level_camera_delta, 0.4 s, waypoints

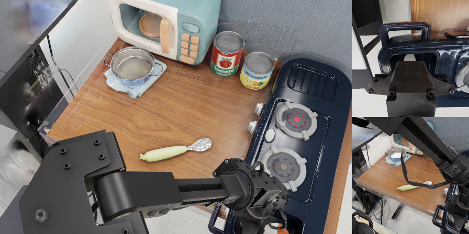R 136 577 128, 13 99 -8, 45 1 89, 16. Camera 615, 0 86 51, 100 0 0

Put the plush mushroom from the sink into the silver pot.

R504449500501500498484
